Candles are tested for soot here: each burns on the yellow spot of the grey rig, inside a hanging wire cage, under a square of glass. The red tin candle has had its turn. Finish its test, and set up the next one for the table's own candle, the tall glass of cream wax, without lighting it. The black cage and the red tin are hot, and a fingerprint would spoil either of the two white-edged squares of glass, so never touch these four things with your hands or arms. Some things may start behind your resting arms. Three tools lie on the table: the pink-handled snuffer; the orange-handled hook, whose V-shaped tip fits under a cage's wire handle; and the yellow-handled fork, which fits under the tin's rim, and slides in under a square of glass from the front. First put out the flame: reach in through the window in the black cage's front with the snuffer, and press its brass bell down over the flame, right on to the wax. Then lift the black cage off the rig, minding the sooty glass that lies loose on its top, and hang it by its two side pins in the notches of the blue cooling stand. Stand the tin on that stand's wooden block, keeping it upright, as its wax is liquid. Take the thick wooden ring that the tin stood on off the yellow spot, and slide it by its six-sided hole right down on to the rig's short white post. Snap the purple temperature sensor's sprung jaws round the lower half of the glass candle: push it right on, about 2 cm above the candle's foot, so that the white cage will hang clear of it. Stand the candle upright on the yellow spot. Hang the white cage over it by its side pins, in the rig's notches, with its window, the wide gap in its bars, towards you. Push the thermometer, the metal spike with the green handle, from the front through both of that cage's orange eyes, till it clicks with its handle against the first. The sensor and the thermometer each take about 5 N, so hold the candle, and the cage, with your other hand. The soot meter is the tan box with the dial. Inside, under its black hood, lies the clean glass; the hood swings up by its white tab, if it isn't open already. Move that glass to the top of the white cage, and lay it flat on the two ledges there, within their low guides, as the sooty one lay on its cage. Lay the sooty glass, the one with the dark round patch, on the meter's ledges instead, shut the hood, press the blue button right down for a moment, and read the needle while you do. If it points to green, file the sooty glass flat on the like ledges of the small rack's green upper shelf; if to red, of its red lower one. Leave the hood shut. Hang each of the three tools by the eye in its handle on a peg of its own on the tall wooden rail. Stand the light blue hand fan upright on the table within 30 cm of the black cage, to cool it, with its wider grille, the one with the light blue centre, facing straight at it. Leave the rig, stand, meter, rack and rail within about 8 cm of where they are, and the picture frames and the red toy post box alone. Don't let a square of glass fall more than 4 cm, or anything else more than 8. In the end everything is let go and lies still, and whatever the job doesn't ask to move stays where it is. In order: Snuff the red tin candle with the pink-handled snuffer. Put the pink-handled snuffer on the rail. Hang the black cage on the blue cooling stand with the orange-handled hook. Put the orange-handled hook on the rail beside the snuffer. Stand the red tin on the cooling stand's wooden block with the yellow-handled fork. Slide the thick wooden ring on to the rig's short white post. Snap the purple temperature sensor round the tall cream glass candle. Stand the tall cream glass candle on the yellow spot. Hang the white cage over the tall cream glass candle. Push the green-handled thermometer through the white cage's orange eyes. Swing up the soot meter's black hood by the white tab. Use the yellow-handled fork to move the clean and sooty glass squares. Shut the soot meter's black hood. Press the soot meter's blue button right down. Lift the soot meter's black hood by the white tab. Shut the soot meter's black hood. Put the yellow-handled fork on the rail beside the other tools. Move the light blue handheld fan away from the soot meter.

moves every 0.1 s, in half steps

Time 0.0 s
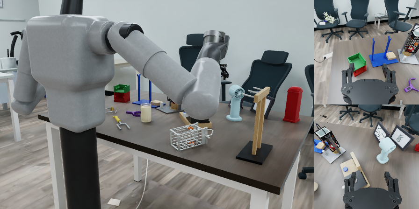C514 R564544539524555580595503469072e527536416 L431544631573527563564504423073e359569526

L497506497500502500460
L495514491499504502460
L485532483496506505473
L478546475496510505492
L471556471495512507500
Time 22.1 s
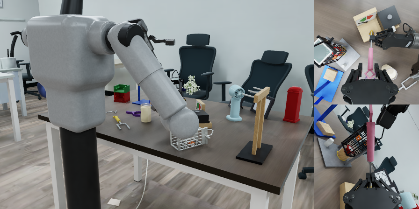C514 R527572578532501595553417483004e518558437 L508553583547587490474503404031e399504589

L454480516499490491500e437500510
L448482515500488489500e424502509
R503498497 L455490520503490493500
R507498494501502503497 L472496505500496496500
R522490479503506508497 L486504498
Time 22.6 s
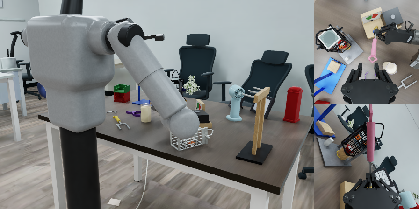C514 R529571576532502595555418483004e518558436 L500549587555583494481506402031e386504591

R536484465503508512497 L492506499e491472501
R548476457506510516497 L494506498e493462501
R552474454508512516497 L491506507
R548476457507512514497 L493506501
R546476457506512516497 L496506500
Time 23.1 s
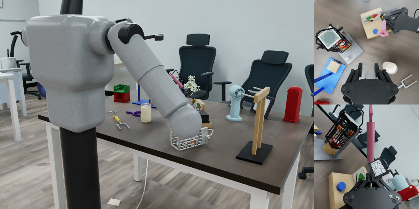C514 R540567566541503591564428473004e519554427 L500549587555583494481505402031e385500591

R550474454506512516497 L496506498e498468499
R553474451508512516497 L494506498e496460498
R535482467506510511497 L491506507
R533484464505508509497 L492506503
R540484452507510514497 L496506500
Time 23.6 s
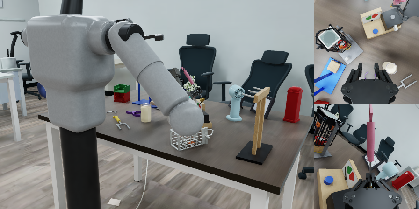C514 R551563555549504587570439464004e519548419 L500549587555583494481505402031e384495591

R549482445508512516497 L496506500e499474497
R539488438508508516497 L496506498e500468496
R532494433509506515497 L495504507
R528502434507506514497 L496504500
R520506432508504512497 L498504499
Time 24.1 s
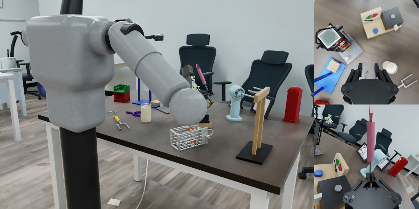C514 R559561539553505584576453455004e518537407 L500549587555583494481505402031e384491590

R514510430510502513497 L498504499e502478496
R511518427508502512497 L496504498e502472494
R509512452504502506497 L496504505
R509514452505502509497 L497504501
R509512437509502510497 L499504497
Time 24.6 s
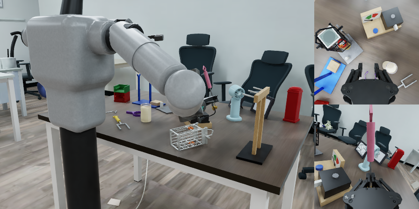C514 R561564525553503584580464451004e515527398 L500549587555583494481505402031e384487589

R512522425506502511497 L498504499
R508516449505502509497 L498504499e504480495
R511514448505502509497 L498504499e504478495
R509512437509500510497 L497502503
R515520424508502512497 L497504501
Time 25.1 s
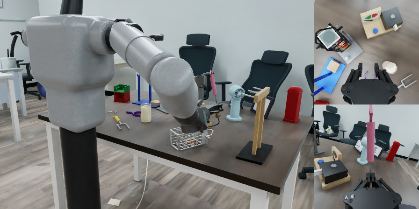C514 R563567509553502585583476449004e509520392 L500549587555583494481505402031e384485589

R511516448505504509497 L498504499
R511514448504504506497 L498504499
R507512436509500510497 L498504499e503486497
R513520423508502512497 L498504499e504482495
R511514448504502506497 L497504503
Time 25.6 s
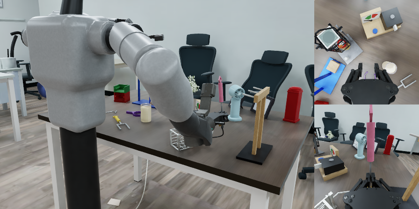C514 R565571495554501584584487447004e502516388 L500549587555583494481505402031e385483588

R508514449503502508497 L497504501
R509512438509502510497e468498489 L497504501
R511518433507502509497e460504487 L498504499
R512510451506502507497 L498504499
R509504463505502504497 L498504499
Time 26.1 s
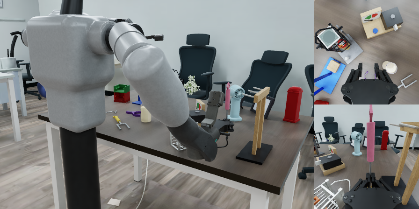C514 R566574482554501584584498446004e497515386 L500549587555583494481505402031e385482588

R506506466503502503497e468510493 L498504499
R505508467503502503497e459518494 L498504499e503486497
R509502473503502503497 L498504499e504484495
R508500482504502502497
R505502483e475514498
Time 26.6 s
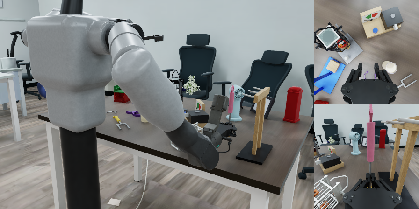C514 R566576476554500584584502446004e492517385 L500549587554584494481505402031e385480588

R503504488e470518498
R507500488502502501497
R505500487
R505502483501500503497
R504500486e478510500
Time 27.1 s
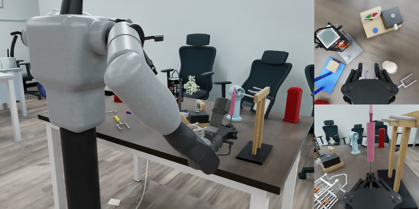C514 R567576473554500584584505446004e489519385 L500549587554584494481505402031e385480588

R503500493e478512500
R506496496
R504498500
hold
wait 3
R504500495
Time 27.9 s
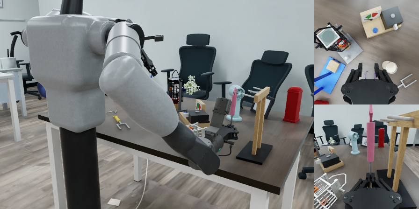C514 R567576473554500584584504446004e487520385 L500549587554584494481505402031e385480588

R507500494
R515500491
R520502489
R524502484e498516504
R527502483e496516505
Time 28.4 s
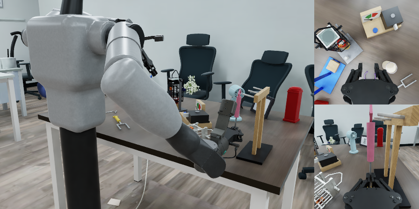C514 R571577470554500584584504446004e487522385 L500549587554584494481505402031e385480588

R521500487
R516500492
R516500492
R515500491
R512502492
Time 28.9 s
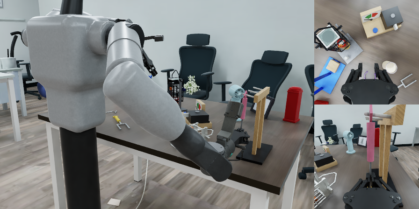C514 R575578468554500584584504446004e488523386 L500549587554584494481505402031e385480588

R512502492
R512504492
R510504496
R508504497
R503504497
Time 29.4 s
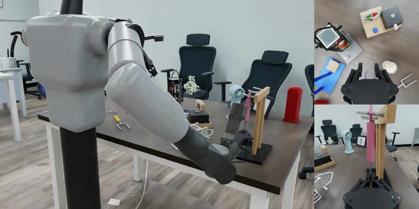C514 R577579466554500584584504446004e489524386 L500549587554584494481505402031e385480588

R501504498
hold
hold
hold
hold
R500500500500500500529 L493504501501498498500
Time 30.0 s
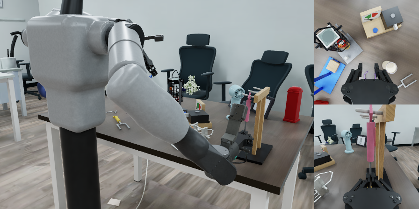C514 R577579466554500584584504446007e490524387 L499549587555584494481505402031e384481588

R500500500500500500529 L487508501502496496500
R500500500500500500522 L469522502501492492500
R500500500500500500505 L456534501498490488500
R499500497 L444544500499488487500
R498500495 L440546499500488485500
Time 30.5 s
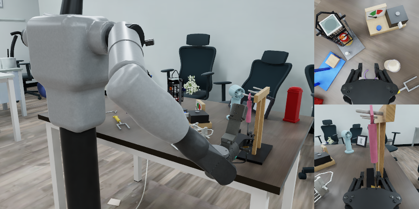C514 R577579466554500584584504446031e489524386 L491556588563577500490508401031e371487588

R496500494 L445542496499490487500
R493502486 L444542498499488487500
R489500480 L442544499500488485500
R488500477 L437548500498488484500e419550470
R487500475 L437548500498486484500e421548465
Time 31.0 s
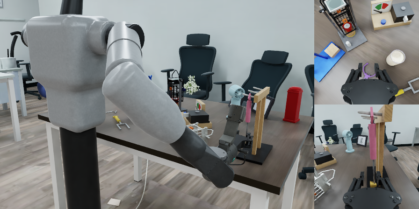C514 R575579463554500584584504446031e487523386 L477566589574567508502510401031e351497583

R486500472 L438548498498486484500
R486502470 L439548496498486484500
R487502473 L436548497499484487500
R490500478 L432546495498484488500
R491500481e477504499 L435544494496486490500
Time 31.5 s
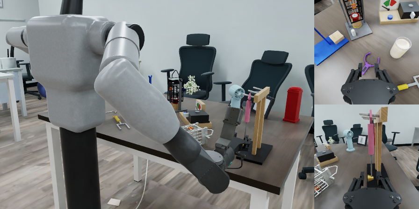C514 R571579457554500584584504446031e484522385 L462576589582555518515509402031e336503572

R495500487e478508501 L434542492497484492500
R499500493 L432538491497482492500
R500498496 L434536487497484492500
L431532488497482497500
L429530483494482498500
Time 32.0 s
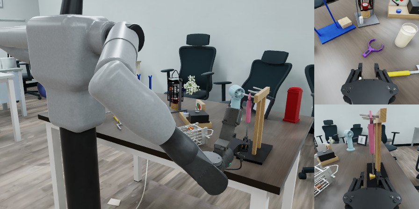C514 R570579456554500584584504446031e481523385 L446584587582549529530506405031e326504562

L432526482494482498500
L431528484496480498500
Re488510502 L437524484496482498500
Re488510503 L445522486496486500500
L461514490497490501500
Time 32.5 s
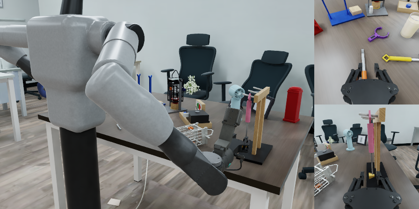C514 R570579455554500584584504446031e480524385 L431589584578549539543503410031e321501554

L469512491498492499500e499486497
L473510493498492499500e503486503
L473512493497494501500
L478508495
L481506499500496500500
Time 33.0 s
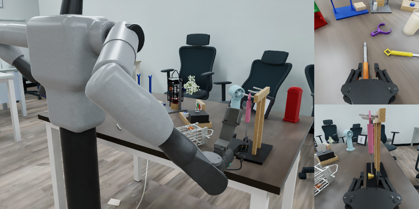C514 R570579455554500584584504446031e480524385 L425590582577548542548501412031e320499553

L483508499
L483508499500494500500
Re492508503 L483506499
Re490510502 L484508496497496501500
L489504500
